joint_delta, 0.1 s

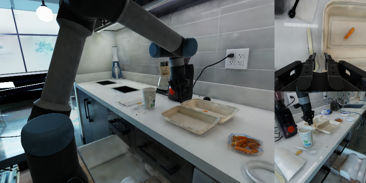R joints -182 -67 90 -113 -99 -3, 630 69 90, 0 -15 -99, 1 -99 15, 18. Camera -17 -426 316, 57 79 -24, 80 -60 -5

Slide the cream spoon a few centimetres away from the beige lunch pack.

R525500527471487476500
